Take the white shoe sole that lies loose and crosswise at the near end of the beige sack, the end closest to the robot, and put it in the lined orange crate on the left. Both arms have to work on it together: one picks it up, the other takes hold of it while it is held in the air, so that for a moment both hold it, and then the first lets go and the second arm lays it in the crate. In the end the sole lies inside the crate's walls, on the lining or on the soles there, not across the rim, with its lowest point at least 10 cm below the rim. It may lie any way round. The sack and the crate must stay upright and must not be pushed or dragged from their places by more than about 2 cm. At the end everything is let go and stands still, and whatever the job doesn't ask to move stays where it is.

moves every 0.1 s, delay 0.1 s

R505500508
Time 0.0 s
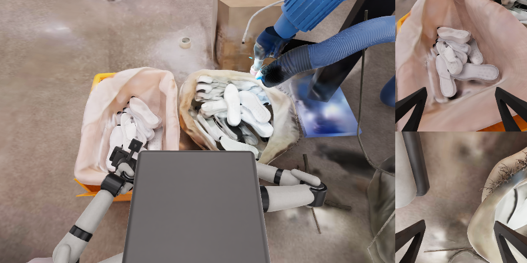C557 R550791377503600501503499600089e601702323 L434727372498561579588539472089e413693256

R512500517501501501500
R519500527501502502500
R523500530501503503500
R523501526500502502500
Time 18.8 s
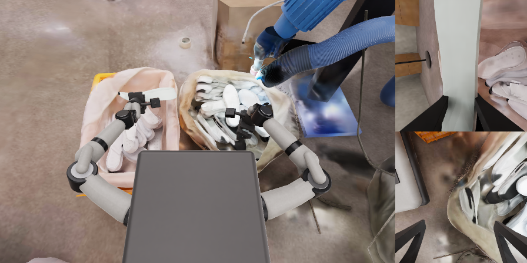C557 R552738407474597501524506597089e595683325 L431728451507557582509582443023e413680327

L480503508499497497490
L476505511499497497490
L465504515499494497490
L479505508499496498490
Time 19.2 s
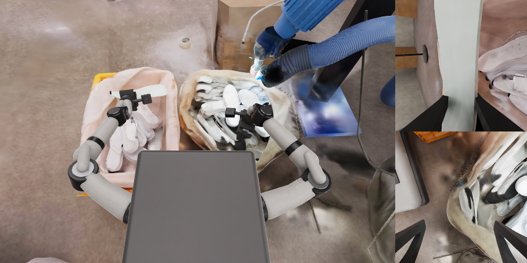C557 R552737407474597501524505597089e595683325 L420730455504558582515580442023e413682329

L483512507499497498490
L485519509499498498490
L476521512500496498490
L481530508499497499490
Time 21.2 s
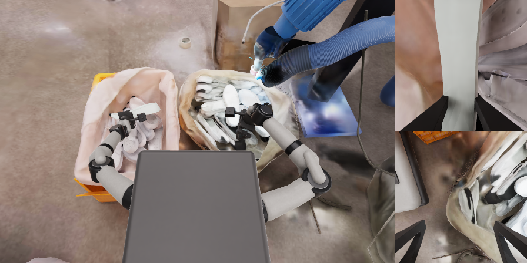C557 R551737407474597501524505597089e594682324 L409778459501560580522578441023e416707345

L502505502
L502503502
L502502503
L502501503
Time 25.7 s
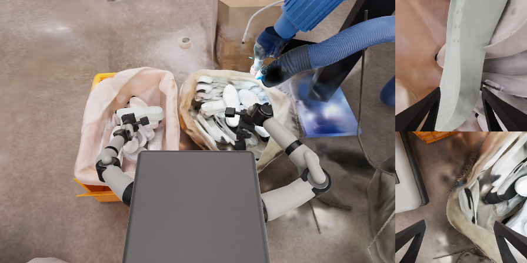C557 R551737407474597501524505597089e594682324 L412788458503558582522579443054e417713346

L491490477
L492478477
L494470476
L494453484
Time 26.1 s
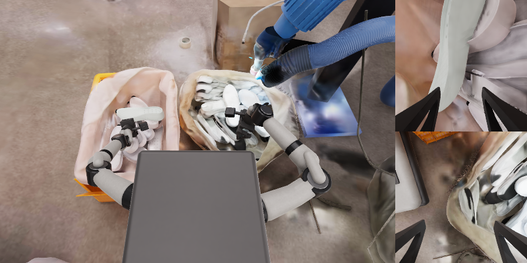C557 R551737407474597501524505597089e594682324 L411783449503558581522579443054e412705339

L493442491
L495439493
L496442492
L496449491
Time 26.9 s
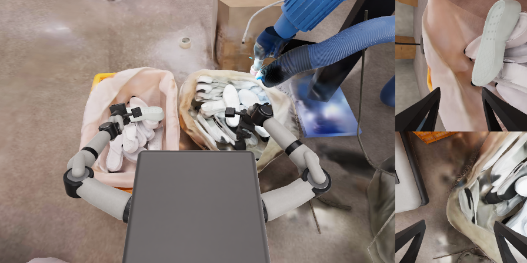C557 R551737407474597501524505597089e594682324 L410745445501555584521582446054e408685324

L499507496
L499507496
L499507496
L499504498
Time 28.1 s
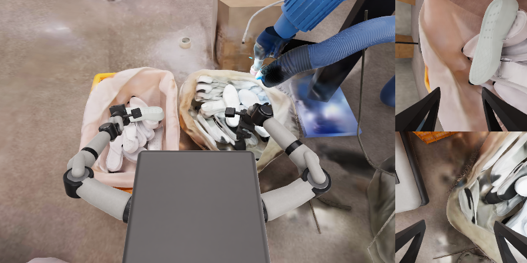C557 R551737407474597501524505597089e594682324 L410747444501556583522580445054e408685324

hold
hold
hold
hold
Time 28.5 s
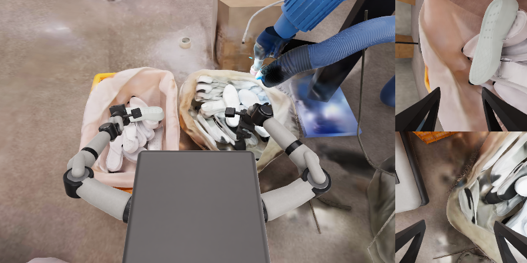C557 R551737407474597501524505597089e594682324 L410747444501556583522580445054e408685324

hold
hold
hold
hold
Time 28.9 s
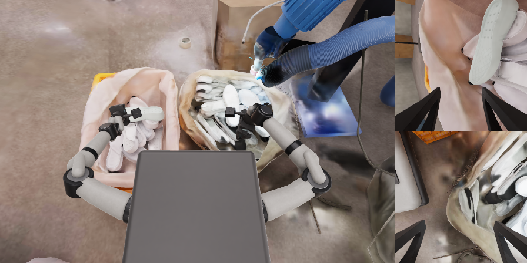C557 R551737407474597501524505597089e594682324 L410747444501556583522580445054e408685324

done
